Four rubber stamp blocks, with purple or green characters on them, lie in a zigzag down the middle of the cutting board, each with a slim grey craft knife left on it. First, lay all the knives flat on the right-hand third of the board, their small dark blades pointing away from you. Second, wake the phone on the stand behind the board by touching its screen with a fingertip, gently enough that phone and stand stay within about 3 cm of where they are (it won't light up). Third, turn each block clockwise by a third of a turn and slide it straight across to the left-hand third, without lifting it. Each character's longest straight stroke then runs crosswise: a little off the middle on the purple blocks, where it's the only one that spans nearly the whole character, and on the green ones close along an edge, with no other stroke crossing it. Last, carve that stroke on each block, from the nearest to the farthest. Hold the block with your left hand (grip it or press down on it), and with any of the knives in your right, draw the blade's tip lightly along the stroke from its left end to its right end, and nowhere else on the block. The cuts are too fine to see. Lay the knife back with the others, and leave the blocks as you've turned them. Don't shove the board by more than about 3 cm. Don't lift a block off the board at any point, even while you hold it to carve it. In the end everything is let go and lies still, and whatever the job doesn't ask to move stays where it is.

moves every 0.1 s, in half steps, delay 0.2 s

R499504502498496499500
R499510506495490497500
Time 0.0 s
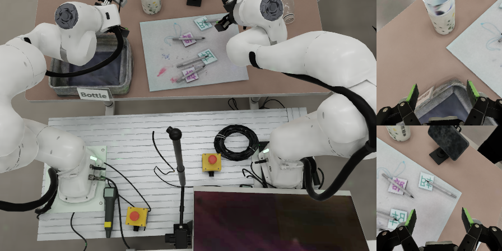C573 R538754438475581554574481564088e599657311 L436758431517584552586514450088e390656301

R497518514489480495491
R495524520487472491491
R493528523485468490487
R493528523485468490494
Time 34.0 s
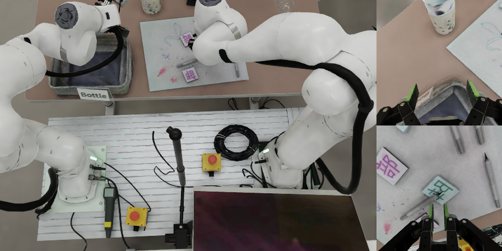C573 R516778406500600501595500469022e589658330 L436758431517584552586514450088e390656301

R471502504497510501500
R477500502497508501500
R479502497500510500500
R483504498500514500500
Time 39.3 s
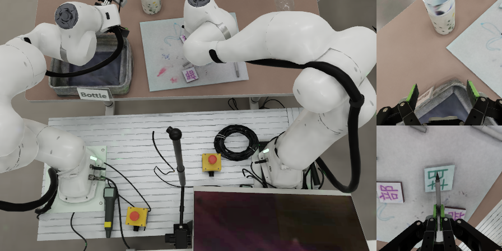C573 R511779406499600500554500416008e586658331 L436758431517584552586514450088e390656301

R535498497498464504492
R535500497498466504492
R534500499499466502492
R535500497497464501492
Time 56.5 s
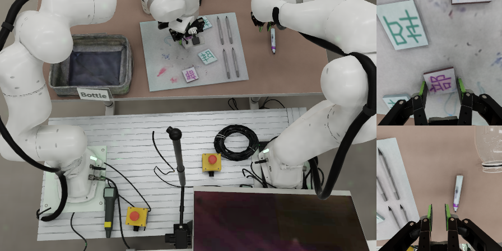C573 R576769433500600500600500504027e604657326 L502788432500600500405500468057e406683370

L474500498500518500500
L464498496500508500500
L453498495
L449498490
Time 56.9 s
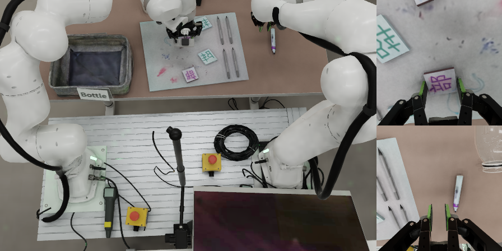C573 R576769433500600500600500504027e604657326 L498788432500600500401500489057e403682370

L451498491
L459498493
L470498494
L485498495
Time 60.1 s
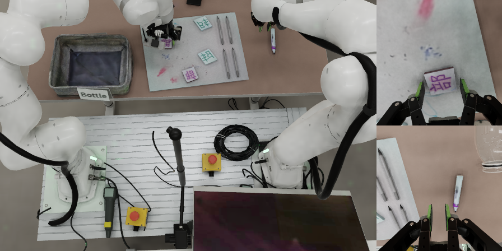C573 R576769433500600500600500504027e604657326 L480786430500600500401500517067e393675363

L557484530500490500508
L560494536500480500500
L546500529500484500500
L545500531499480502500
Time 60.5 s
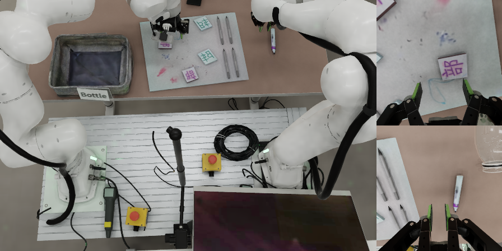C573 R576769433500600500600500504027e604657326 L490782436501600500400501509076e397679367

L551498536499472502500
L552502530499478502500
L551504527500478500500
L546500534502474501500
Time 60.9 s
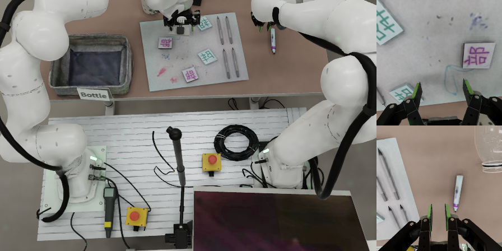C573 R576769433500600500600500504027e604657326 L500783441500600499400500493076e406686372

L548500530500478500500
L545502522499480502500
L531500522500482500500
L526498520500484500500
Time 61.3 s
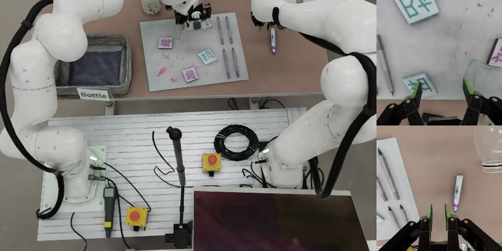C573 R576769433500600500600500504027e604657326 L509783447500600500403500475076e415693375

L524500514500488500500
L520500510502492501500
L514498507500492500500
L513498506500488500500
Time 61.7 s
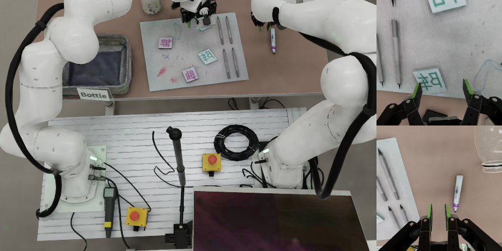C573 R576769433500600500600500504027e604657326 L513783450500600500406500467076e420697376

L513498509500482500500
L516500508500480500500
L517500506500482500500
L509498504500464500500
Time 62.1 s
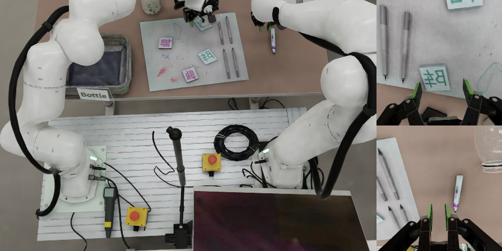C573 R576769433500600500600500504027e604657326 L516783452500600500410500456076e423700376

L504498502500444500500
L503496499500424500500
L505496498502406501500
L505498498502402501500
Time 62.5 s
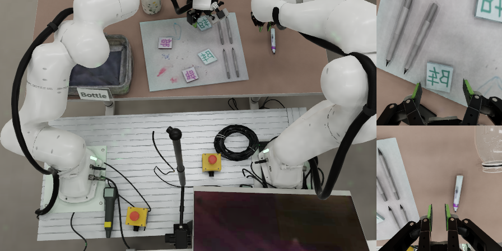C573 R576769433500600500600500504027e604657326 L517783453500600499438499422076e426701375

L505498498502402501500
L502498501501408498500
L504498502501416498500
L503498499502438501500
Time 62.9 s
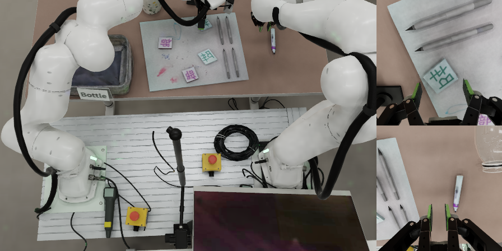C573 R576769433500600500600500504027e604657326 L517783452499600499508499400076e429700373

L503498499502458501500
L504496500501480498500
L502496501
hold
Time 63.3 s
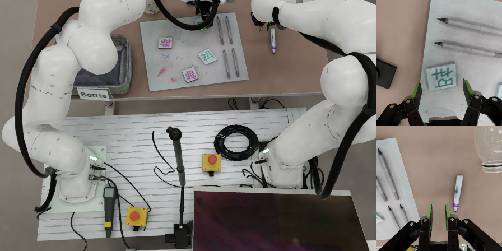C573 R576769433500600500600500504027e604657326 L517783452499600500541500409076e430699372

L503498499
L504496502
L504496502
hold
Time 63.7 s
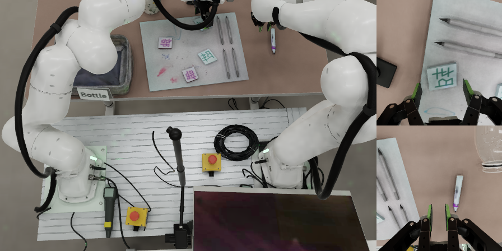C573 R576769433500600500600500504027e604657326 L517783452500600500541500409076e430699372

hold
hold
hold
L500508500
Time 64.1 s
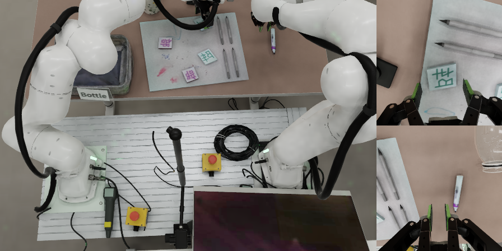C573 R576769433500600500600500504027e604657326 L517783452500600500541500409076e430699372

L503518499
L503524499
L502522501
L499510502502500501485
L500502500502500501485
L500500500499500502487
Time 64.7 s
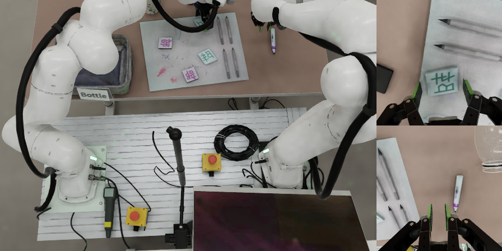C573 R576769433500600500600500504027e604657326 L518787452500600500541500409075e431700372

hold
hold
hold
hold
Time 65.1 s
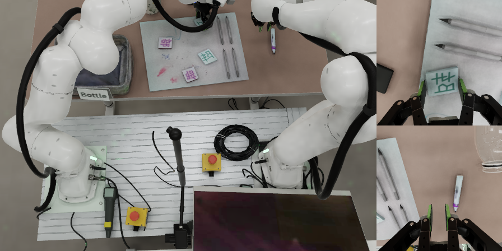C573 R576769433500600500600500504027e604657326 L517787452499600500541500409061e431700372

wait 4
L500500500500516500500
L500500500500532500500
L501500498500550500500
L498500499500564500500
L498500499500574500500
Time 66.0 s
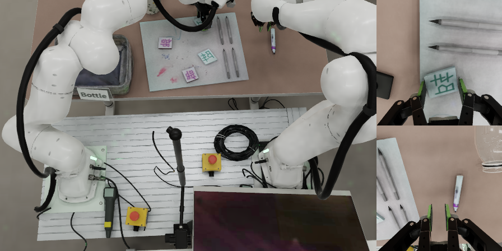C573 R576769433500600500600500504027e604657326 L518787452499600500518500402061e431701373

L498502499498580499500
L498502499498582499500
L500502500498582499500
L501502498500582500500
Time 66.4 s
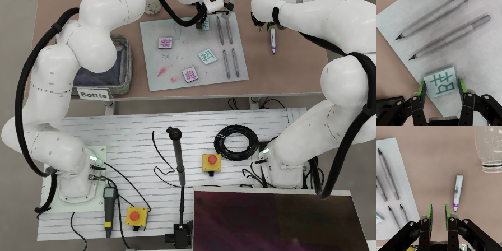C573 R576769433500600500600500504027e604657326 L518787452499600500458500409062e429701374

L501502498500582500500
L499502497498570499500
L496502498498560499500
L492502498500544500500
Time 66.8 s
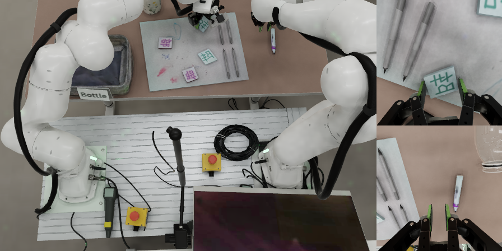C573 R576769433500600500600500504027e604657326 L518787452500600500414500448062e428701375

L488502496500532500500
L474502494500520500500
L461502492500510500500
L447500490
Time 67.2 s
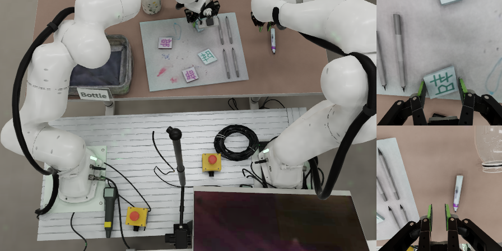C573 R576769433500600500600500504027e604657326 L516787452499600500404499471062e425700375

L442498487
L434500485
L432500484
L459500489
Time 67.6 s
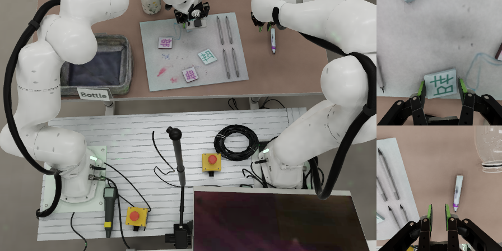C573 R576769433500600500600500504027e604657326 L504787451499600500403499474062e417693374

L459500489
L451502487
L453500488
L461498489
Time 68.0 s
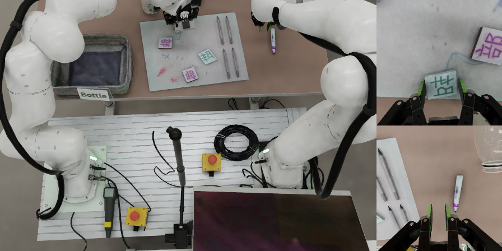C573 R576769433500600500600500504027e604657326 L492788449499600500403499474062e409685371

L470500488
L465502489
L476500495
L486500493
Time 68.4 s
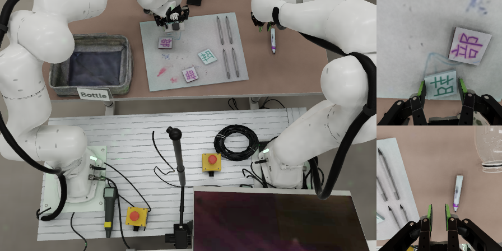C573 R576769433500600500600500504027e604657326 L485787448499600500403499474062e405681368

L486500493
L480498495
L482500496
L487500494
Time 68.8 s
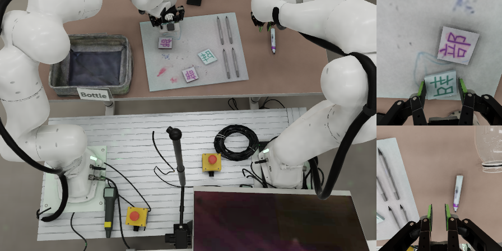C573 R576769433500600500600500504027e604657326 L480787447499600500403499474062e403679367

L487500494499514497500
L486500493499526497500
L489500495500516500500
L497500496500532500500
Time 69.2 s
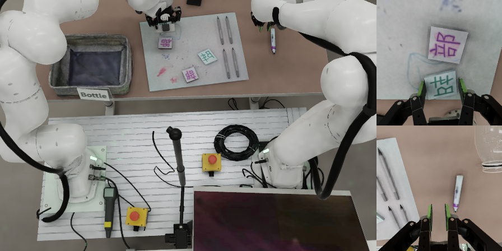C573 R576769433500600500600500504027e604657326 L478787447500600500401500484062e401678366

L504500497500556500500
L498502499498548499500
L496502500500534500500
L499502497500518500500
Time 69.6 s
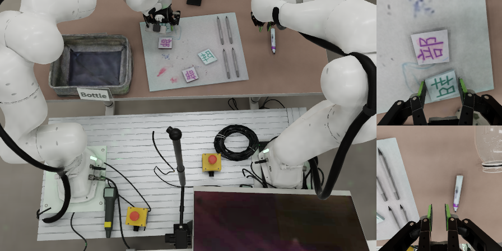C573 R576769433500600500600500504027e604657326 L477787447500600500401500514062e400678366

L500502496
L499500497498500499509
L499500497500500500509
L499500497500500500507
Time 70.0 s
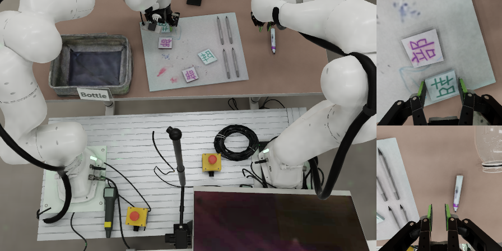C573 R576769433500600500600500504027e604657326 L477787447500600500402500522062e399678366

hold
hold
hold
hold
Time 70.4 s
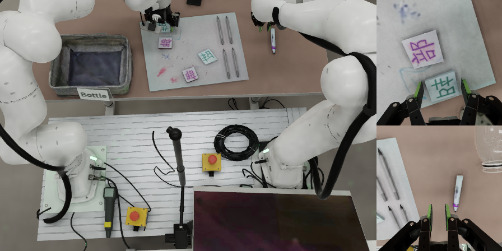C573 R576769433500600500600500504027e604657326 L477787446500600500402500522070e399678366

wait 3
L504494497
L507488495
L525480481500500500506
L538478468498500499506
L552484459497490501505
L553490457499482502500
L543496468500484500500
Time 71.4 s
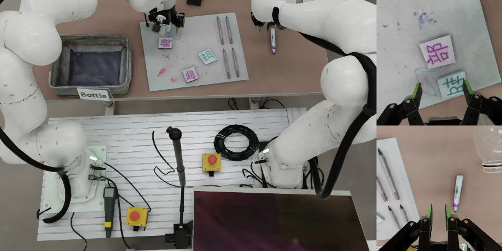C573 R576769433500600500600500504027e604657326 L483783442501600500402501521076e400676364

L543498468500480500500
L546500465500472500500
L546502465500476500500
L546500465500478500500
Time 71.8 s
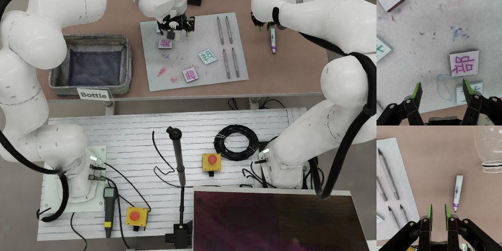C573 R576769433500600500600500504027e604657326 L495782433501600500400501502076e406676362

L545500468500472500500
L546502469500476500500
L551502465499478502500
L546502469499474502500
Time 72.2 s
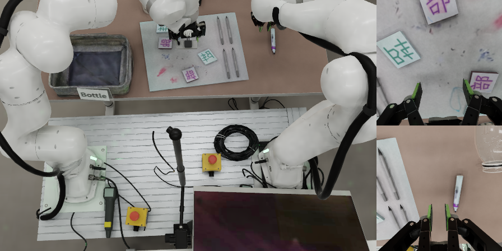C573 R576769433500600500600500504027e604657326 L503782426501600500401501486076e410676361

L545502468500476500500
L538500472500480500500
L527500482500482500500
L526502484500484500500
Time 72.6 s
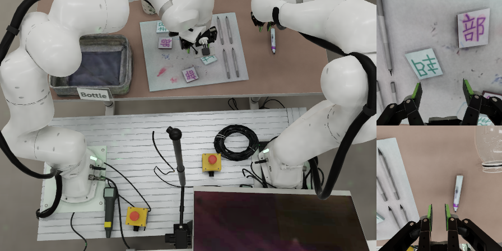C573 R576769433500600500600500504027e604657326 L513782418500600500405500469076e416677360

L523502485499488502500
L517502488497490501500
L512500495498492499500
L512502495500490500500
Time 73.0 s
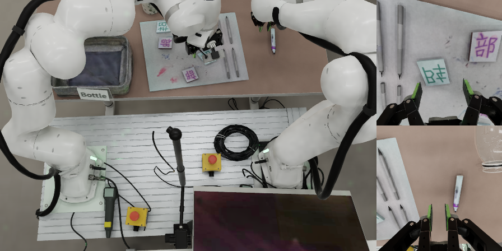C573 R576769433500600500600500504027e604657326 L518782414500600500409500458076e419677359

L512502493500484500500
L514500489500482500500
L512500493500482500500
L508500497500488500500
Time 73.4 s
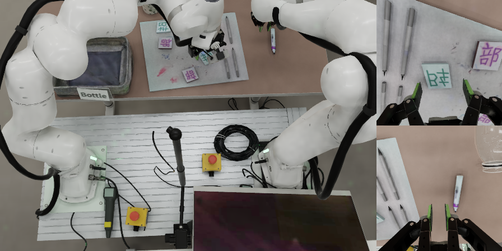C573 R576769433500600500600500504027e604657326 L520783413500600500414500450076e420678359

L505500498499470502500
L502500501500448500500
L502500501500426500500
L501498498500408500500
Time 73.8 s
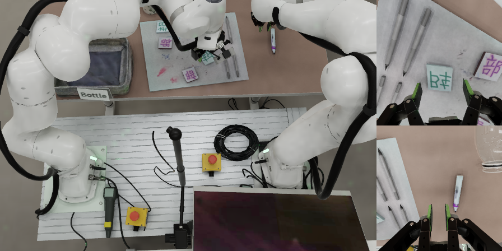C573 R576769433500600500600500504027e604657326 L521783413500600500430500429076e422677358

L501500498499404502500
L503500499500404500500
L504500500500412500500
L502500501500420500500
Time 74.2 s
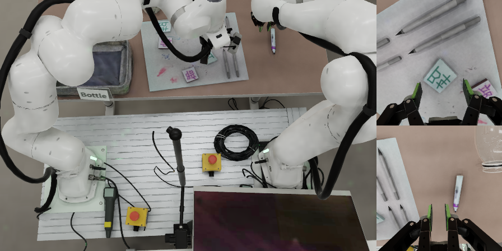C573 R576769433500600500600500504027e604657326 L521783412500600500496500400076e424677355

L501500498500440500500
L503500499502458501500
L501500498500480500500
hold
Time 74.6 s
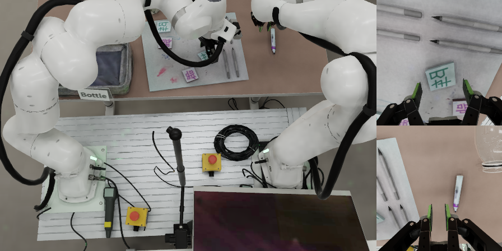C573 R576769433500600500600500504027e604657326 L521783412500600500540500408076e426676353

hold
hold
hold
hold
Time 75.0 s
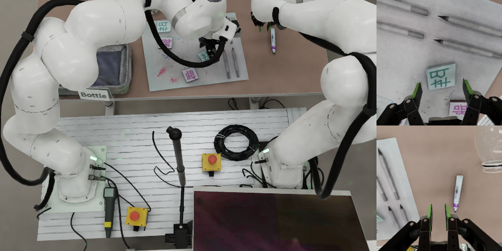C573 R576769433500600500600500504027e604657326 L522783412500600500544500410076e426676352

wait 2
L499512502
L497522501
L500528500
L502526501
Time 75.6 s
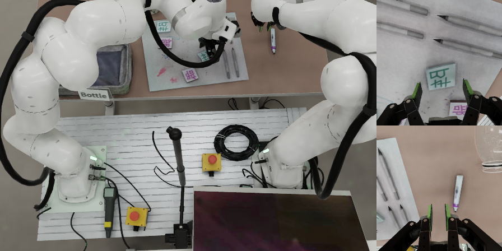C573 R576769433500600500600500504027e604657326 L521784412500600500544500410076e426676353

L501512503502500501485
L499504502502498501485
L500498500502498501488
hold
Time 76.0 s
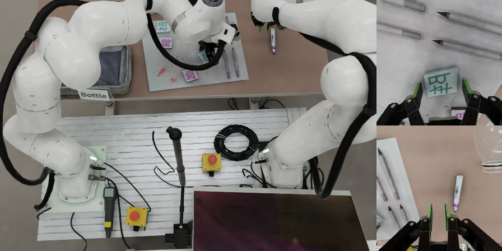C573 R576769433500600500600500504027e604657326 L521788412500600500544500410069e427677354

hold
hold
hold
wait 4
L500500500498518499500
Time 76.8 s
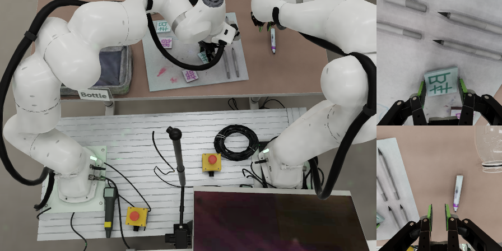C573 R576769433500600500600500504027e604657326 L521788412500600501545501411062e427677353

L500500500498534499500
L499502502497552501500
L499502502499566502500
L502500501500576500500
L502502501498584499500
